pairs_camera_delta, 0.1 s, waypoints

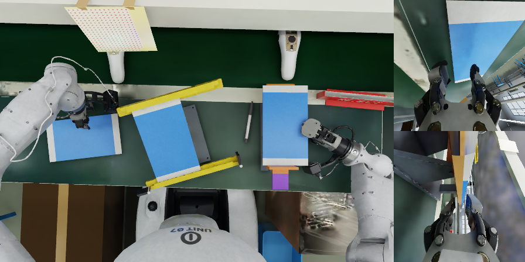R 331 -15 870, -88 -48 1, 0 -2 -100, 24. L -372 -40 930, -12 29 95, 16 95 -27, 49. Camera 962, -1 -3 -100

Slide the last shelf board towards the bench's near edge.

R: position x=+0 y=+0 z=+0 rotation rx=+0.3 ry=-0.1 rz=+0.4 grip=+1 | L: position x=+0 y=+0 z=+11 rotation rx=-0.2 ry=-0.4 rz=+0.5 grip=+1
